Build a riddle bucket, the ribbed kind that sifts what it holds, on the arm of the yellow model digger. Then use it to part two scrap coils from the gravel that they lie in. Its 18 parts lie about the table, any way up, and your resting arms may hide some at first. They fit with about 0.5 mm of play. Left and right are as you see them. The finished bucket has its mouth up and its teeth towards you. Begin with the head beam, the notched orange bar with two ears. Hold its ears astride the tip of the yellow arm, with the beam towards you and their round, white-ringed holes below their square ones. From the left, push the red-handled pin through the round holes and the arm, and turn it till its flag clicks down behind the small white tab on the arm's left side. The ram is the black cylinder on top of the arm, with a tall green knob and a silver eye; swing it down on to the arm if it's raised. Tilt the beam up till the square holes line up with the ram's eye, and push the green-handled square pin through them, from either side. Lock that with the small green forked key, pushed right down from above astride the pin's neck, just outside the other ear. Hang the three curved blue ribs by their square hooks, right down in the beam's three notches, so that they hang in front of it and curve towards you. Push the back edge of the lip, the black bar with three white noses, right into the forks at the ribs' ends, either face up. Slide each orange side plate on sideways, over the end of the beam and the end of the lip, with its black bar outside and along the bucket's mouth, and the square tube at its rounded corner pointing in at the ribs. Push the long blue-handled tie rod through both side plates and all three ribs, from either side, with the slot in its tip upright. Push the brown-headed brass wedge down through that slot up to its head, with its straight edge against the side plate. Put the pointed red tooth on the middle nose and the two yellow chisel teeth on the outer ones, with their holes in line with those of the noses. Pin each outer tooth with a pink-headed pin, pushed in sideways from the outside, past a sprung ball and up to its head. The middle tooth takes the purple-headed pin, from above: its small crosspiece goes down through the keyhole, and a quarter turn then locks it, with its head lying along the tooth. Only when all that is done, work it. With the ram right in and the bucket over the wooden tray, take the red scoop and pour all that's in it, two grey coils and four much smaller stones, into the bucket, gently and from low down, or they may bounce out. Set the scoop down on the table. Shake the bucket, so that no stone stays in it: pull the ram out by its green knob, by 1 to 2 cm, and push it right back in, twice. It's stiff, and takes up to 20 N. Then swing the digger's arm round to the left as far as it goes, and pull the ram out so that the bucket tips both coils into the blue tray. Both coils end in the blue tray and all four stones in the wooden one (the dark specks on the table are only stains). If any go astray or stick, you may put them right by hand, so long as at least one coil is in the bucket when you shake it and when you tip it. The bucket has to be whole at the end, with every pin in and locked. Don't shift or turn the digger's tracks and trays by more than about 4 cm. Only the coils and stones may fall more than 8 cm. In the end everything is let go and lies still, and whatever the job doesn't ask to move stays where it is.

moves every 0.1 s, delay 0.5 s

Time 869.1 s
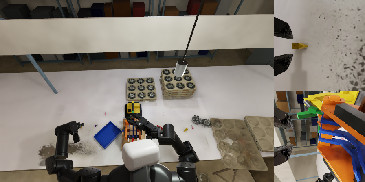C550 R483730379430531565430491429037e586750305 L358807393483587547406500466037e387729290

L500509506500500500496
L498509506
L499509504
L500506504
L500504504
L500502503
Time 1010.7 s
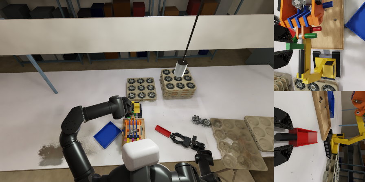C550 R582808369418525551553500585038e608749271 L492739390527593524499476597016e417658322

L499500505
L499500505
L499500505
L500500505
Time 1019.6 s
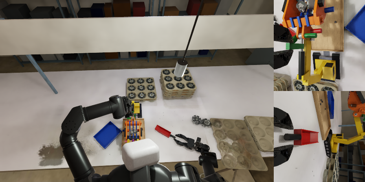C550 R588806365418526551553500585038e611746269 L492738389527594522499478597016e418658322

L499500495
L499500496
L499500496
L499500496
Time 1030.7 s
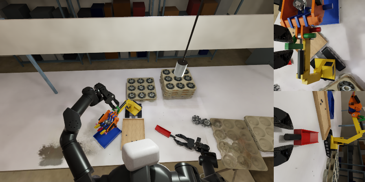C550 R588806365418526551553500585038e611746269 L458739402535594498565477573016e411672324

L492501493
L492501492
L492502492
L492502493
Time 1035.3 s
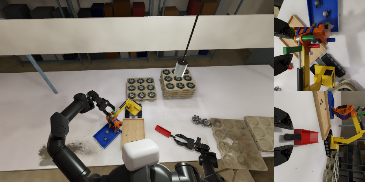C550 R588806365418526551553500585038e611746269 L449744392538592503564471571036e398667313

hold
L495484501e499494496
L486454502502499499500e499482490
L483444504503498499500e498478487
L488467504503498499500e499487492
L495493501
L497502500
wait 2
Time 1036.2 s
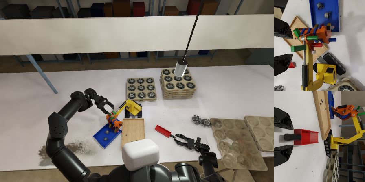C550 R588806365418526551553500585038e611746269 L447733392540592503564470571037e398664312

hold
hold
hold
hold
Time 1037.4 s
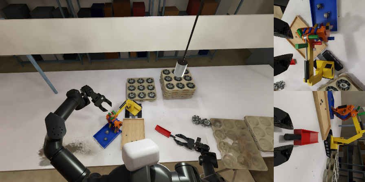C550 R588806365418526551553500585038e611746269 L444728392540592505562469572037e398661310

done
